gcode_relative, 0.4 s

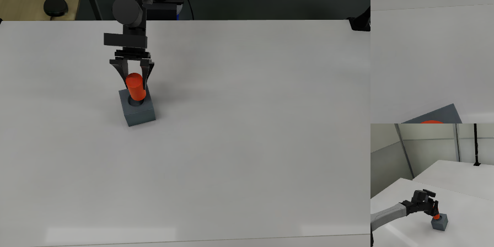R 531 -42 142, 78 -6 -63, -8 -100 0, 42. Camera 931 72 747, -42 3 -91, 1 100 3

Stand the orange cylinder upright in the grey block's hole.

G91 G1 X-0.2 Y-0.3 Z0.0 A0.0 B0.0 C0.0 S29.7
